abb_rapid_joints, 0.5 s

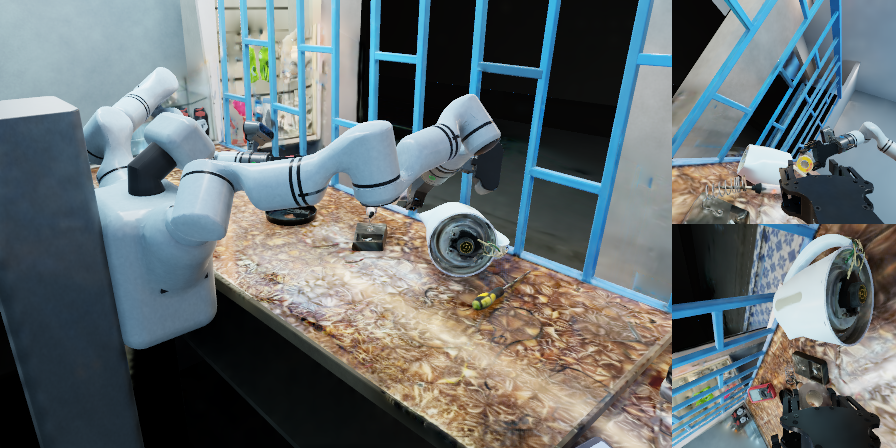R joints 55 47 -124 -48 -35 -76 223, 484 -209 183, 37 70 -60, -56 -34 -75, 45. L joints 110 52 7 104 92 -59 146, 426 7 212, 51 -86 7, -76 -41 51, 58. Camera -335 -907 559, 60 70 -39, 76 -66 0
T_ROB_R: MoveAbsJ [54.6,46.8,-124.1,-48.1,-35.0,-76.1,223.0], vmax, fine, tool0;
T_ROB_R: g_MoveTo 45.4;
T_ROB_L: MoveAbsJ [110.4,52.5,6.6,104.3,92.5,-58.7,146.1], vmax, fine, tool0;
T_ROB_L: g_MoveTo 58.3;

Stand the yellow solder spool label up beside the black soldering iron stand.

T_ROB_R: MoveAbsJ [52.7,53.7,-119.3,-51.0,-31.2,-71.9,232.4], vmax, fine, tool0;
T_ROB_R: g_MoveTo 0.0;
T_ROB_L: MoveAbsJ [110.5,52.5,6.5,104.2,92.5,-58.8,146.1], vmax, fine, tool0;
T_ROB_L: g_MoveTo 59.2;
